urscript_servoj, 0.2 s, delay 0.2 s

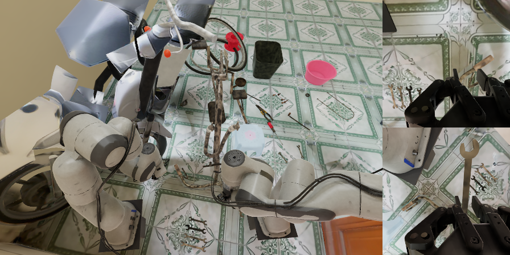R joints 61 -52 19 -172 23 112 32, 17 -158 503, -16 -9 -98, -47 88 0, 27. L joints -35 14 -6 -170 -10 183 74, 235 209 278, -1 0 -100, 96 -27 -1, 39. Camera -167 18 1434, 53 -2 -85, -7 -100 -2
servoj([1.0586, -0.9030, 0.3325, -3.0001, 0.4060, 1.9499, 0.5520]) # right
rq_move(178) # right
servoj([-0.6123, 0.2495, -0.1017, -2.9640, -0.1818, 3.1977, 1.2924]) # left
rq_move(142) # left

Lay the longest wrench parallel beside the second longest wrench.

servoj([1.1335, -0.2342, 0.4753, -2.8409, 0.5124, 2.4223, 0.4130]) # right
rq_move(255) # right
rq_move(144) # left
